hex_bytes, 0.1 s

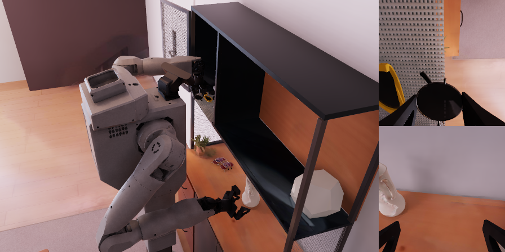R 257 1218 1111, 84 36 40, 43 0 -90, 89. L 55 1007 1791, 0 100 0, -96 0 -27, 48. Base. Head 17 57. Camera 1521, 0 56 83, 100 0 0

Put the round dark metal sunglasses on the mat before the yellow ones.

80080080080080080002A8027EC82980C800801838800800800800800
